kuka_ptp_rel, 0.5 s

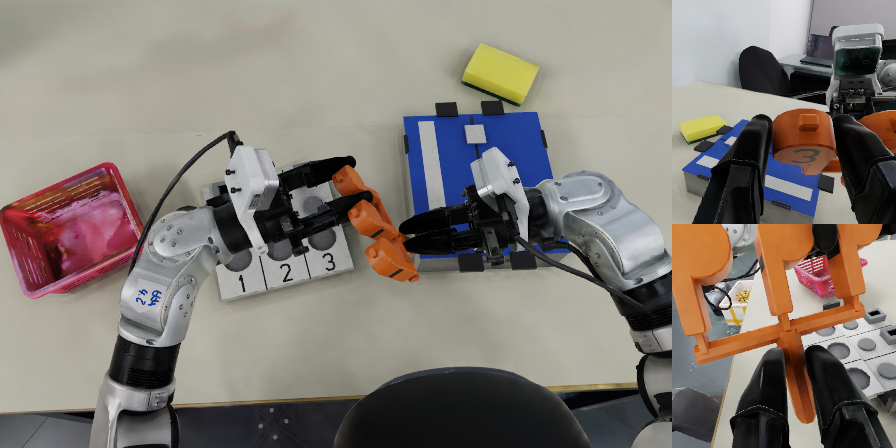R joints -56 -52 25 7 56 30 71, 284 -32 180, -7 98 -18, 98 4 -19, 15. L joints -43 38 -3 -6 -50 29 -48, 326 30 228, 32 -94 11, -95 -32 7, 30. Camera 76 54 682, 41 -2 -91, -4 -100 0

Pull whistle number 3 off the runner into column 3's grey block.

R: PTP_REL {A1 0.13, A2 -0.06, A3 0.06, A4 -0.12, A5 -0.13, A6 -0.48, A7 -0.09}
R: GRIP(25.7)
L: PTP_REL {A1 0.27, A2 -0.14, A3 0.19, A4 0.14, A5 0.10, A6 0.31, A7 -0.22}
L: GRIP(0.0)
